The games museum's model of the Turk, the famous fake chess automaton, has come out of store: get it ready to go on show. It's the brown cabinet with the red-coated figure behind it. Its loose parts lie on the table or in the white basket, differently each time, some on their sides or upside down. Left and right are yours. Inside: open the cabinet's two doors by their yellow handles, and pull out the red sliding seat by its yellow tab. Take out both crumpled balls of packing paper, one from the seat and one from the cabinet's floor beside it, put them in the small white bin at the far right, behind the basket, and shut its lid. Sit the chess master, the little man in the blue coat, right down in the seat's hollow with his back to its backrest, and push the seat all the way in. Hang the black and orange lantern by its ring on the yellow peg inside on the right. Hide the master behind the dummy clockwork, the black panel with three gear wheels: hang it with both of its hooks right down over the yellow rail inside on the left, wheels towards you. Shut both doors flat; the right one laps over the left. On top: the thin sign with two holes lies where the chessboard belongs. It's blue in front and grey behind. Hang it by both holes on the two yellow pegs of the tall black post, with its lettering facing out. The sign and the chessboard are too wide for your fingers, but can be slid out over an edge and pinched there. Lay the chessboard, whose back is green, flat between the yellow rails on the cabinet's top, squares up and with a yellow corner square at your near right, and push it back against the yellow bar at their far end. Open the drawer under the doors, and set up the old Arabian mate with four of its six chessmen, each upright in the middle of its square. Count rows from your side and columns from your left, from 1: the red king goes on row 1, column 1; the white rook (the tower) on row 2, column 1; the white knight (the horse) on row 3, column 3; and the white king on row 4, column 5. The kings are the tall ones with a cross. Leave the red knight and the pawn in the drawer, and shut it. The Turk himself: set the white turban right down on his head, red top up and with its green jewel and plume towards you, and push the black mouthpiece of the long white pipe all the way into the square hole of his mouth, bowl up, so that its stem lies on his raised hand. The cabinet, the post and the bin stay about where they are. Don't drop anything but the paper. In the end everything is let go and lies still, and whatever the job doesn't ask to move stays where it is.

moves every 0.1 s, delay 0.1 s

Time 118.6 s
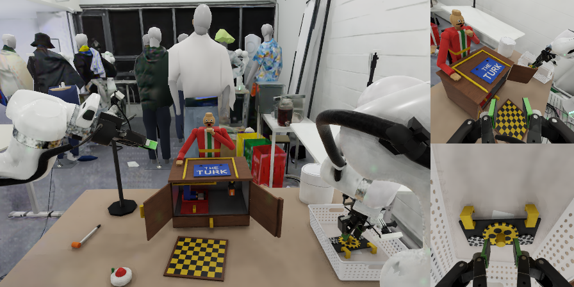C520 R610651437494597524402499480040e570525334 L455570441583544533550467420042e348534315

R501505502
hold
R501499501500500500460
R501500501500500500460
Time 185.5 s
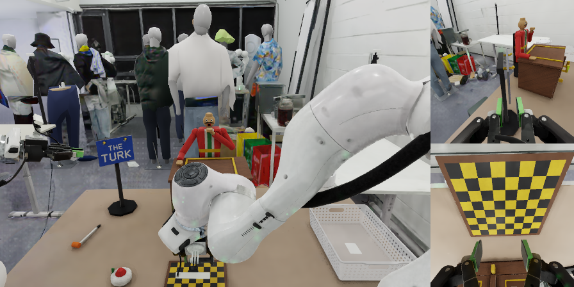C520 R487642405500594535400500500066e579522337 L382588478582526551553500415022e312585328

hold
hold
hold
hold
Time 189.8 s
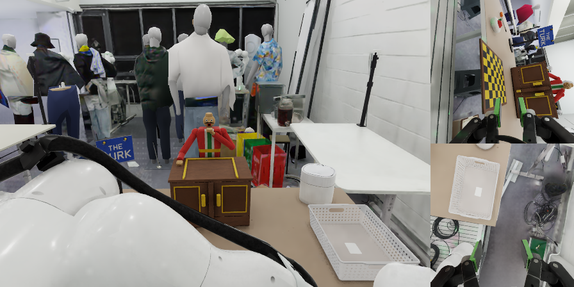C520 R651560396494594534598499518066e577532289 L506642369448510585518404522028e454553311

R502498500 L514522494504503511500
L503520506502502506500
L504513503501501504500e509514504
L503506499e505507504
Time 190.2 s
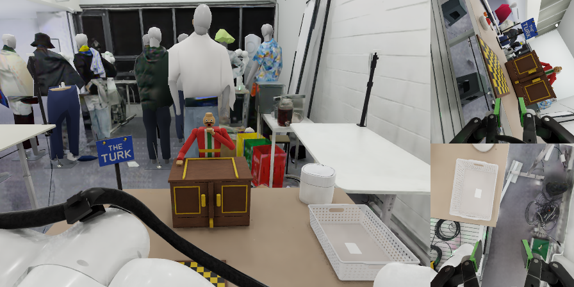C520 R652560396494594534598500517066e578531289 L510649367450500587529406517028e461565306

L500503501
L499503503
L499502501
L499502501
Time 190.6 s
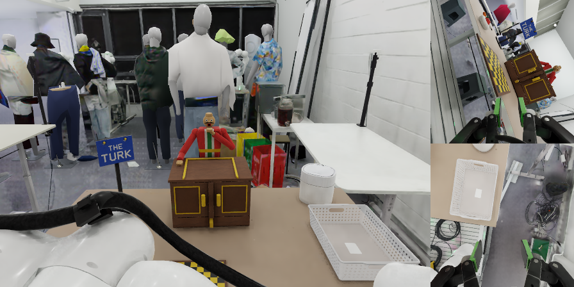C520 R652560396494594534598500518066e578531289 L511649367450500587530406517028e462567307

L499502501
hold
hold
hold
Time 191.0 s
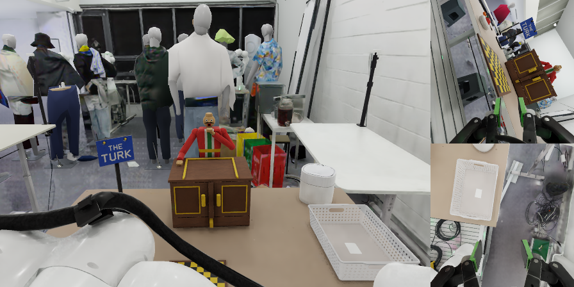C520 R652560396493594534598500518066e578531289 L510650367450500587530406517028e462567307

hold
L497506505504500494500
L494512510507500487500
L492517514508500486500
L491515512508500486500
L490509515507500487500
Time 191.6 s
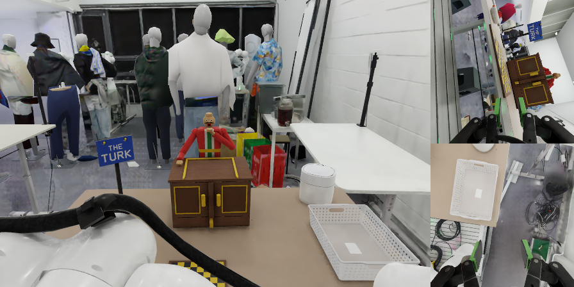C520 R652559396493594534598500518066e578531289 L508654372450499587513401507028e462568308

L486506520506500489500
L486501523503500494500
L487500521
L491499514
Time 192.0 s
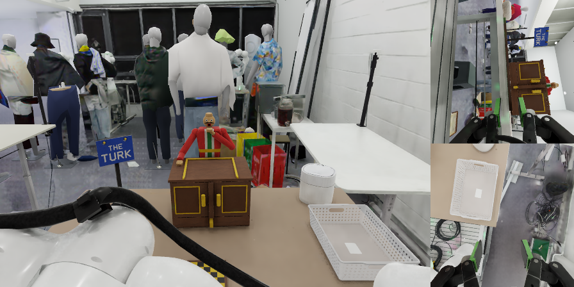C520 R652560396494594534598500518066e578531289 L503657380450499587501400500028e462566310

L493499510
L497499504
hold
L500500500500500499473
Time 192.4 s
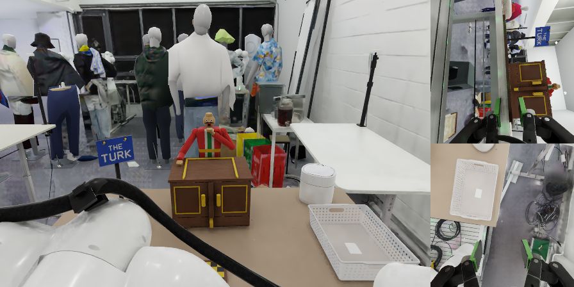C520 R652560396494594534598500518066e578531289 L501657383450500587501400500028e462564311

L500500500500500499473
L500500500500500500476
L500500500500500500485
L500500500500500500494
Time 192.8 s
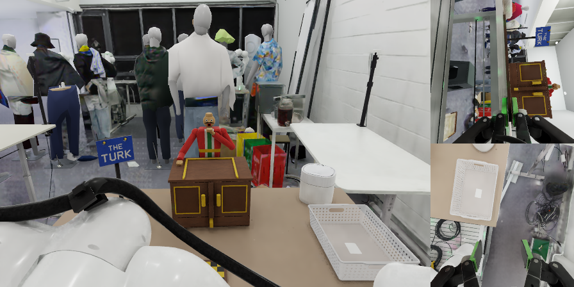C520 R652560396494594534598500518066e578531289 L501657383450500587500400500006e461564311

L500500500500500500494
L500500500500500500494
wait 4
L500493499
L500487498
L500474494
L499466490
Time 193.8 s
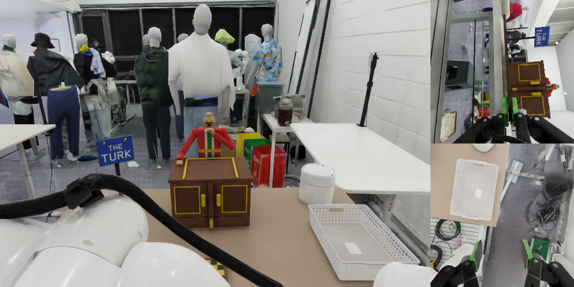C520 R652560396494594534598500518066e578531289 L501653383450500587500400500006e460562311

L499463489
L499464489
L500480495
L500494499
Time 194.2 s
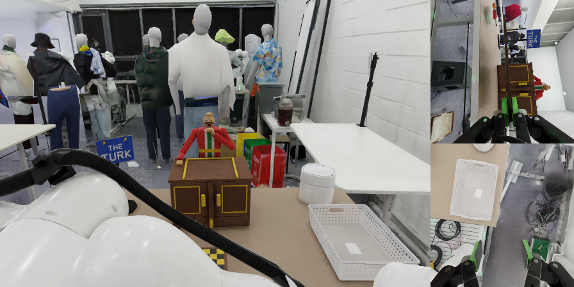C520 R652560396494594534598500518066e578531289 L501639378450501587500400501006e455554310

L500502502
hold
L501498500
hold
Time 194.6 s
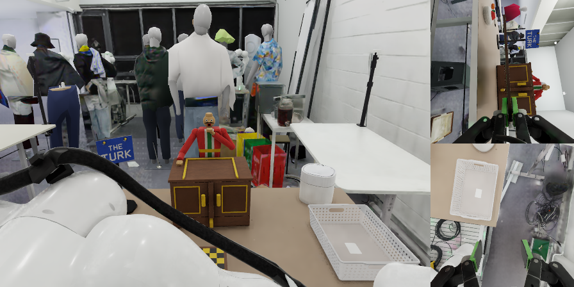C520 R652560396494594534598500518066e578531289 L501639378450500587500400500006e454553310

hold
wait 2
L492489502497491492495
L483477504493483484495
L480470506489478480495
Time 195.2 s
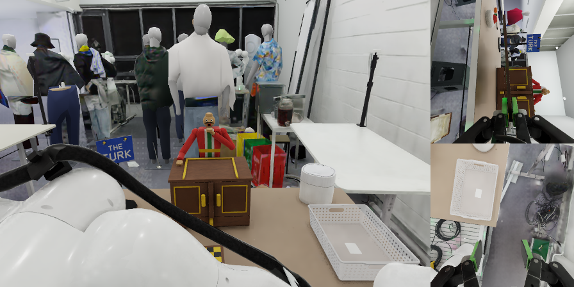C520 R652560396494594534598500518066e578531289 L499637378444505583493400502006e452551312

L481472505490479480495
L482480501491480482495
L484479502491480483495
L487478505491478483495
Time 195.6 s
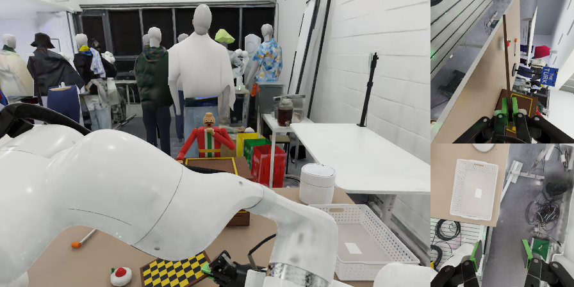C520 R652560396494594534598500518066e578531289 L491625381427535559463408509006e443539322

L489480505490477484495
L493485504490477486495
L495486503490477486495
L497486505490477486495
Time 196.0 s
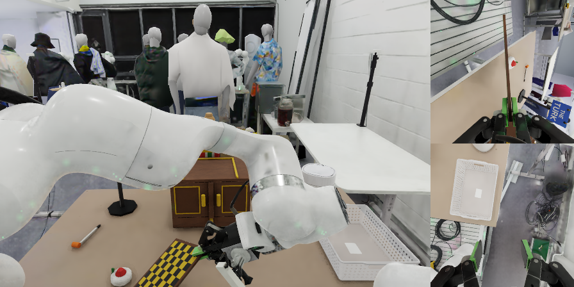C520 R652560396494594534598500518066e578531289 L486617383424559527440420504006e435534330

L498487505490477487495
L499489505489477488495
L502490504489476488495
L503490506489476488495
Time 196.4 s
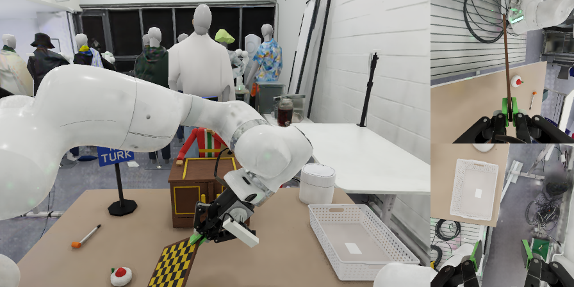C520 R652560396494594534598500518066e578531289 L485612386433574492427433492006e431532337

L503489506488476488495
L504490506488476488495
L504490506489476489495
L505490507489476489495
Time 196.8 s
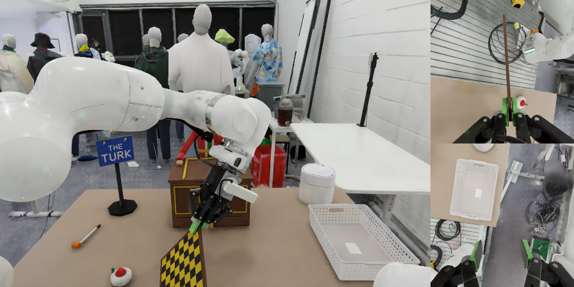C520 R652560396494594534598500518066e578531289 L485607389456579458422443475006e428531344

L506490506489475489495
L505491508489475490495
L505490508489475490495
R499500501 L507490510489474490495e478494508
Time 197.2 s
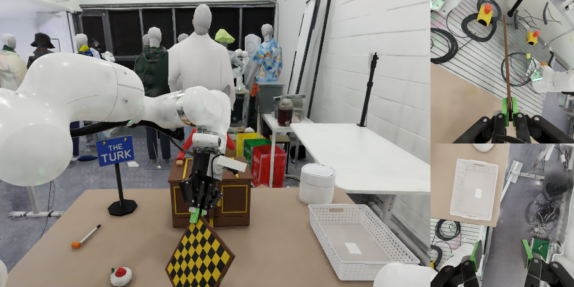C520 R652560396494594534598500518066e578531289 L487602393491574433428449453006e421530350

R498500501 L507490511489473490495e475492505
R476502511499493497500 L506491511490473490495
R454505521497486494500 L507491510490474491495
R441507526497483494500 L508491510489473492495
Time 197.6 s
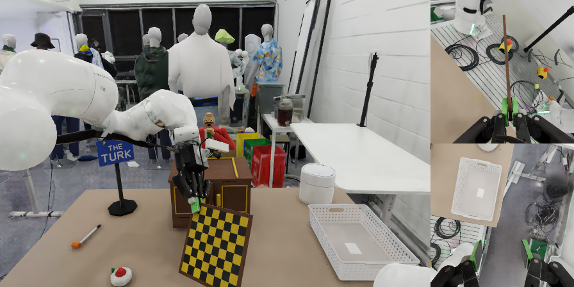C520 R642560400494595531596497529066e578532288 L489598398528562426443449435006e411527351

R446507522498484496500 L507491513489473492495
R448507519500484498500 L507491513490473492495
R444507518500484499500 L507491512490472492495
R443508516500483500500e512502493 L506491513489472492495
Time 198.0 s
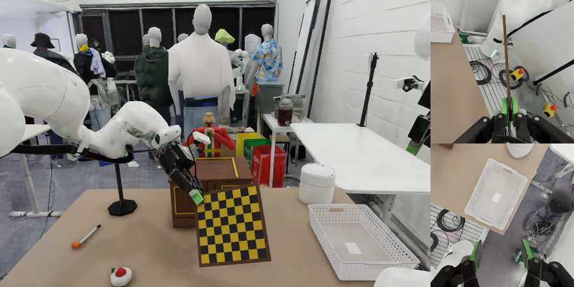C520 R621563408491596528587494549066e579533285 L491595403558548434463443427006e401524348

R444508515500483500500e516499496 L505493513488472493495
R444508516500483501500 L505494513488472493495
R444508516500483502500 L505494512488472493495
R445509516500484502500 L501496510487472493495
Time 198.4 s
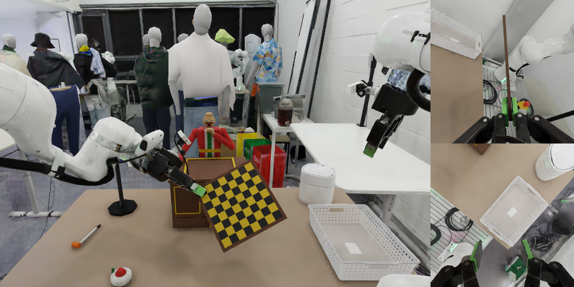C520 R597566413484596525572494570066e585533283 L493592409585531456487433427006e387522341

R444508516501484502500 L500497511486473493495
R442507516501484502500 L499500509485473492495
R444507517500484502500 L498502508485473492495
R444507518499484502500 L494506505484473492495
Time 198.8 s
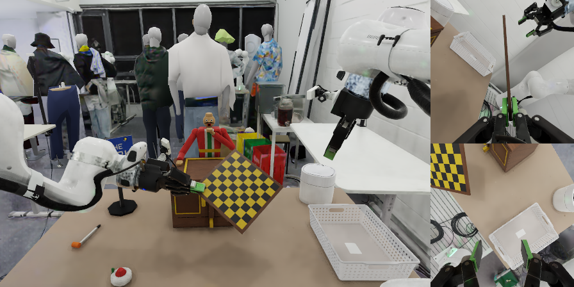C520 R573569419476595520553495585066e589530288 L492591413598515488505419442006e373523332

R444507518500485502500e512486529 L491508502483474491495e480505479
R443508517501485503500e511487529 L488512499481475490495e483505481
R443509516501484503500 L486516498480475490495
R444511516502483504500 L484517496480476489495
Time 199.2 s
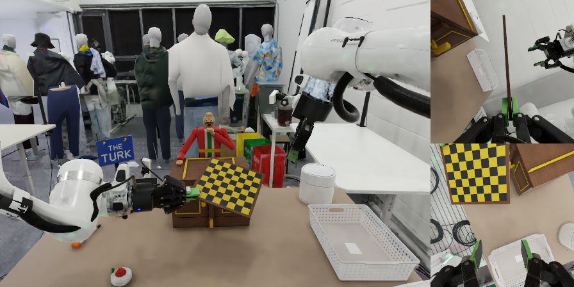C520 R549572425469594514531496595066e593525299 L488595414597503522510405470006e365525325

R444511516503482504500 L484518494480476489495
R451511512504484504500 L489516503486483492495
R457510509504485504500 L493513513492489496495
R471507507503489504500 L497507519495494498495
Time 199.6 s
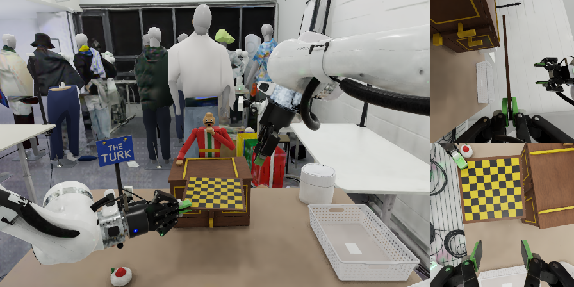C520 R525577430461592510504491600066e593521311 L482602415587499549501400496006e361527321

R480506506502493503500 L498507513497496499495
R492503504501497501500 L499502505
R496501501 L499502502
hold
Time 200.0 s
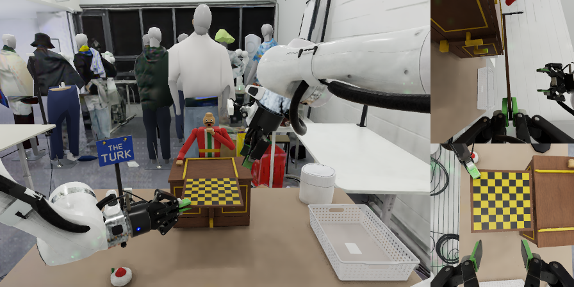C520 R520579431458591509498489599066e593521314 L481604418585500552501400499006e364526323

hold
hold
hold
L499502506
L499503511499499499495
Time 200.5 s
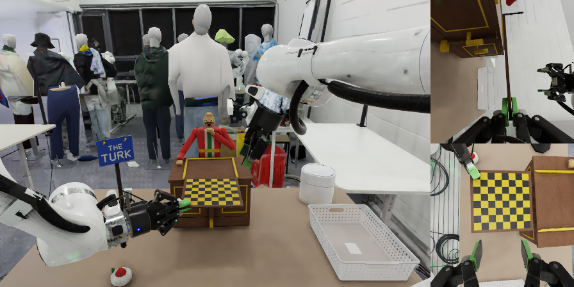C520 R520579431459591509498490599066e593521315 L481604418585500553500400499006e365525324

L500504512
L501504509
L500503508
L499502508
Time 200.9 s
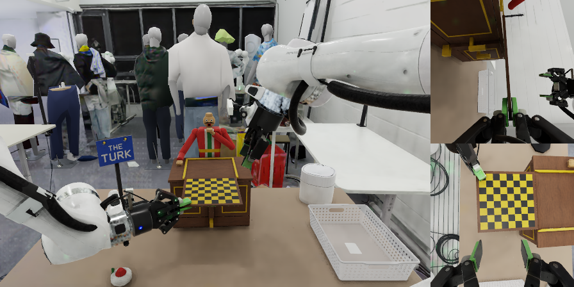C520 R519579432458591509498490599066e593521315 L481606422585500553500400500006e368524327

L500502509
L500501510
L500501512
L500501513
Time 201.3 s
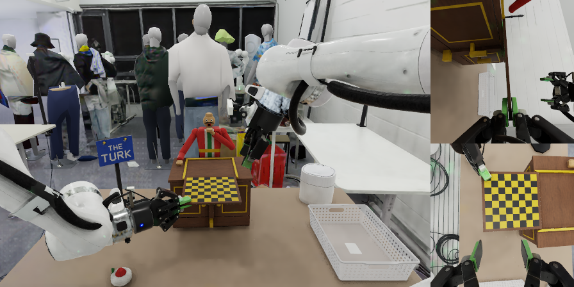C520 R519579432458591509498490599066e593521315 L481606426585499553500400499006e371523329

L500501518
L500500522
L500500526
L499500527
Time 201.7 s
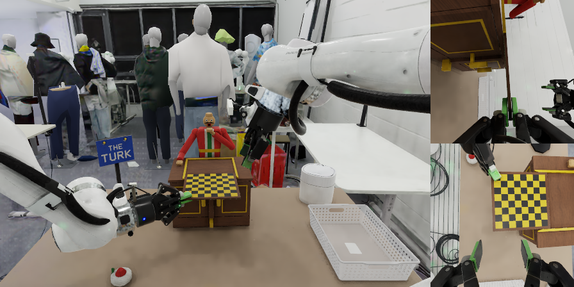C520 R519579432458591509498490599066e593521315 L481606435585499553500400499006e378522334

L499501527
L500500527
L500500527
L500500526
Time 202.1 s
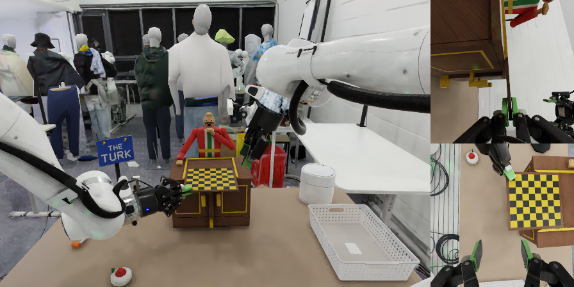C520 R519579432458591509498490599066e593521315 L480606446585499553500400499006e385522339

L499501522
L499501518
L499501515
L499500514
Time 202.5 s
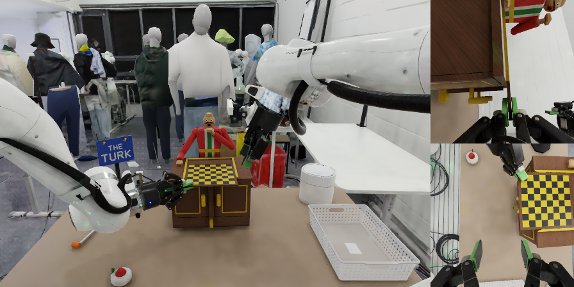C520 R519579432458591509498490599066e593521315 L480607453585499553500400499006e391522343

L500500508
L500500503
L499500500500500500514
L499500500500500500512
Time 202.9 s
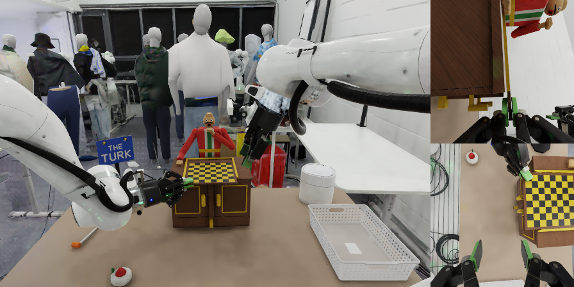C520 R519579432458591509498490599066e593521315 L480607456585500553500400499006e393522344

L499500500500500500511
hold
hold
hold
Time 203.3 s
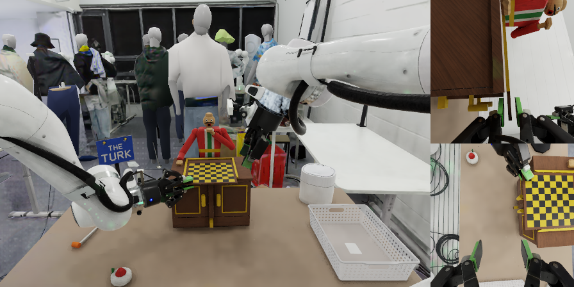C520 R519579432458591509498490599066e593521315 L480607456585500553500400499018e392522344

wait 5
L495500495
L490500489
L488500487
L490500489
L494500493
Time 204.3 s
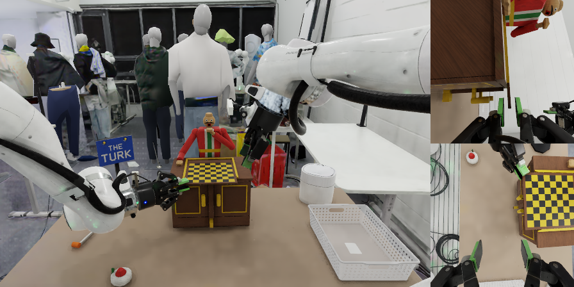C520 R519579432458591509498490599066e593521315 L476607452585499553500400500018e389522342

L497500496
L496500497
L496501496
L495500495
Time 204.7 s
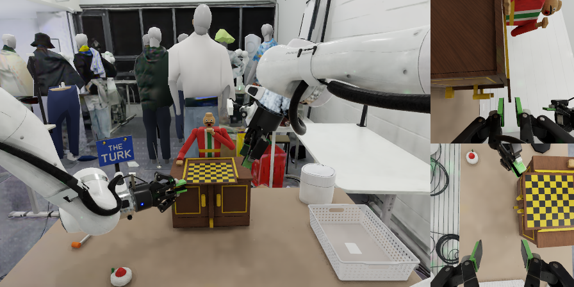C520 R519579432458591509498490599066e593521315 L474607450585500553500400500018e386522340

L495499494
L495500495
L497500497
hold
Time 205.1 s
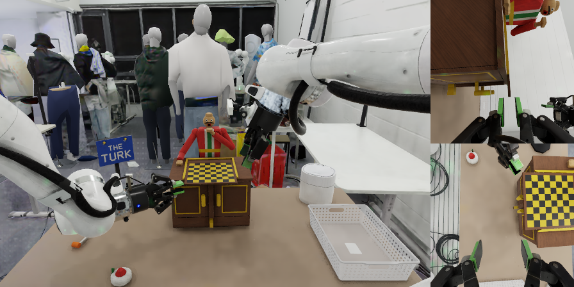C520 R519579432458591509498490599066e593521315 L473607448585500553500400500018e383522339

hold
hold
L509500501500493500500
L517499500500487500500
L525500497500483501493
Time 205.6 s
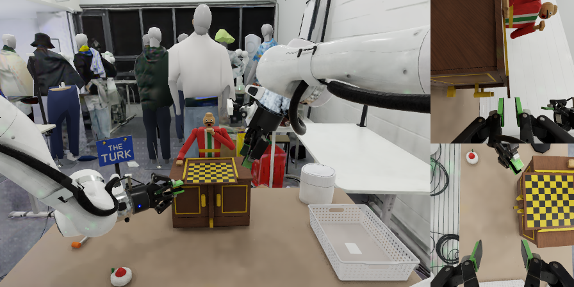C520 R519579432458591509498490599066e593521315 L474607449581499558500400499018e384522338

L520499498500483500493
L510499500500490500492
L503500500500497500500
L496500504
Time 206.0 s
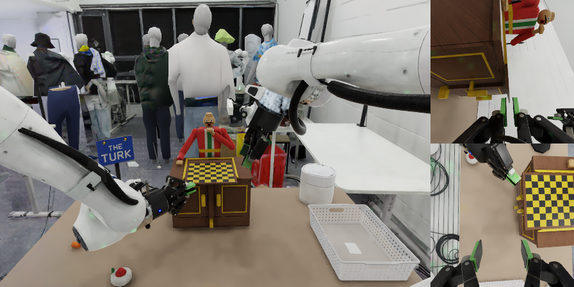C520 R519579432458591509498490599066e593521315 L481606448570500572500400499007e386522337

hold
hold
hold
hold
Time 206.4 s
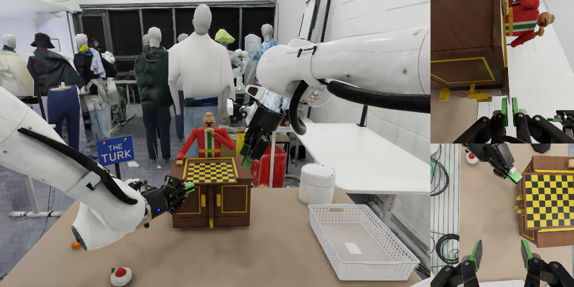C520 R519579432458591509498490599066e593521315 L481606448570499572500400499008e386522338

L508500498498506502500
L515500495497512503500
L518499497496515504493
L517500497497514504493
L510501502498508503495
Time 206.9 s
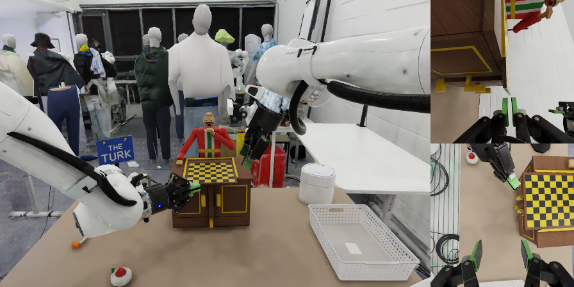C520 R519579432458591509498490599066e593521315 L488606446582506557505400503000e387522339

L502500509
L498501512
L500500512
L500500515
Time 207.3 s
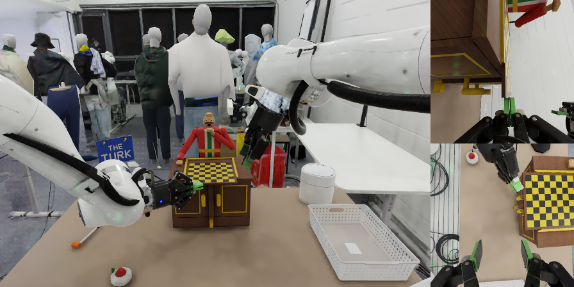C520 R519579432458591509498490599066e593521315 L488606449583507555506400504000e390522340

L499500517
L499500517
L499501514
L500500510
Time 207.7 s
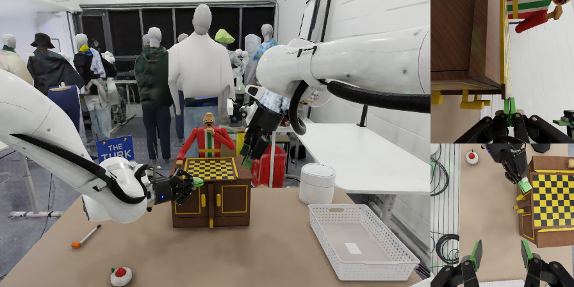C520 R519579432458591509498490599066e593521315 L488606456583507555506400504000e394522343

L499500508
L499500507
L499500508
L499500505
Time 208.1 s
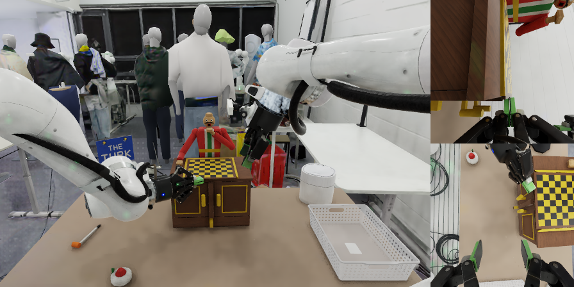C520 R519579432458591509498490599066e593521315 L489606459583507555506400504000e397523344

L498500504
L498499504
L498499504
L498488486
L499477468
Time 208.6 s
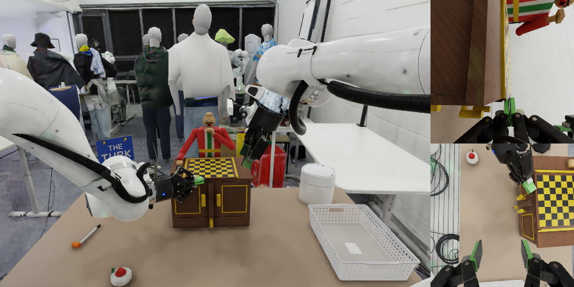C520 R519579432458591509498490599066e593521315 L489605458583507555506400504000e394522343

L499481470
L498495488
L500506504
L504503501
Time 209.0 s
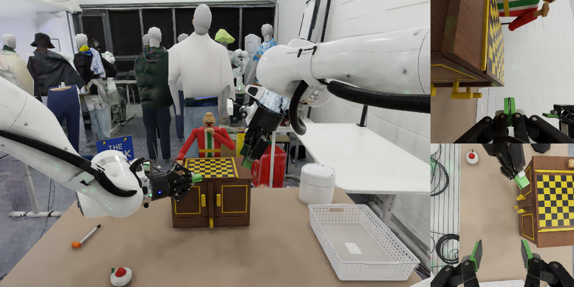C520 R519579432458591509498490599066e593521315 L488600451583507556506400504000e386522338

L500498498
hold
hold
hold
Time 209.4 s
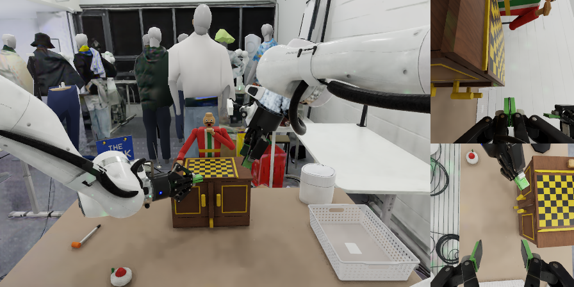C520 R519579432458591509498490599066e593521314 L488600451583507555506400504000e386522338

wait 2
R492519500502514500500 L482495497500504506500
R484538499505528499500 L463490494501509511500
R480548498508532499491 L448483494502508515500
R484541500508532500491 L451486491504507517500
